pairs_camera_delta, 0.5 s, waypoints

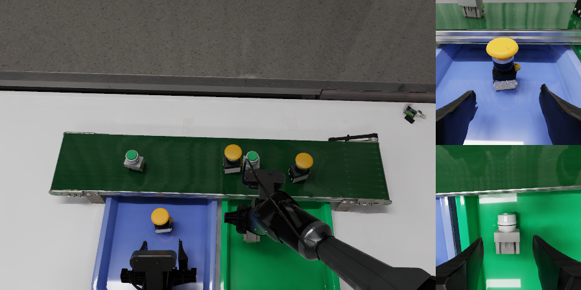R 80 163 828, -7 24 97, 100 7 5, 51. L -115 214 816, -2 -55 84, 100 0 2, 66. Camera 871, 2 -48 -88

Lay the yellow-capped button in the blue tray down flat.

R: position x=+68 y=-59 z=-38 rotation rx=+37.3 ry=-13.2 rz=-2.9 grip=+1 | L: position x=+0 y=-6 z=-7 rotation rx=+2.1 ry=+0.5 rz=-0.2 grip=-1
